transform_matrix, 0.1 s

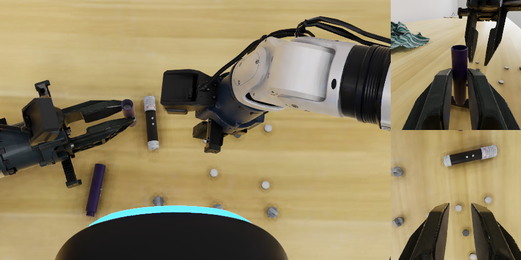R 253 -13 53, 2 37 -93, 100 -8 -1, 19. L 257 70 69, 33 -95 0, -95 -33 1, 12. Camera 0 1 842, 30 -1 -95, 1 -100 1
right matrix: 0.077 0.997 0.017 0.253 0.924 -0.078 0.375 -0.013 0.375 -0.013 -0.927 0.053; gripper: 0.019
left matrix: 0.004 -0.945 0.327 0.257 0.006 -0.327 -0.945 0.070 1.000 0.006 0.005 0.069; gripper: 0.012

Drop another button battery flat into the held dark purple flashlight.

right matrix: 0.071 0.997 0.016 0.250 0.924 -0.072 0.374 -0.021 0.375 -0.012 -0.927 0.043; gripper: 0.021
left matrix: 0.004 -0.945 0.327 0.257 0.004 -0.327 -0.945 0.071 1.000 0.006 0.003 0.069; gripper: 0.000
